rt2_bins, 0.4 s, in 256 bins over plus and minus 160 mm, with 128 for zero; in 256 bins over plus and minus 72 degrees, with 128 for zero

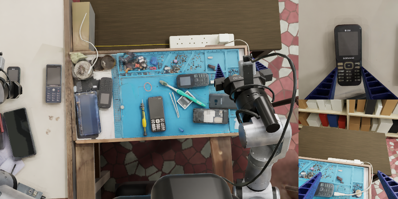R 438 -227 201, 80 11 -59, 15 -99 2, 103. L 409 513 34, 23 -2 -97, -4 -100 1, 45. Camera 225 52 1417, 9 -1 -100, -4 -100 0

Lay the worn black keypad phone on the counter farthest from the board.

0 128 128 128 128 128 128 0 128 128 121 128 128 128 255
